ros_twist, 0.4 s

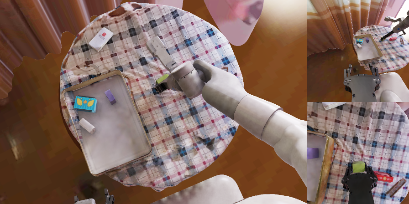R 523 -113 24, 36 8 -93, 23 -97 0, 43. L 257 214 194, 80 -13 -58, -17 -99 -1, 70. Camera 146 89 1277, 25 -11 -96, -40 -92 0

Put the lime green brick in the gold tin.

right_twist: {linear: {x: -0.035, y: 0.101, z: 0.081}, angular: {x: 0.00, y: 0.00, z: 0.48}}
right_gripper: {position: 0.029}
left_twist: {linear: {x: 0.000, y: 0.000, z: 0.000}, angular: {x: 0.00, y: 0.00, z: 0.00}}
left_gripper: {position: 0.070}
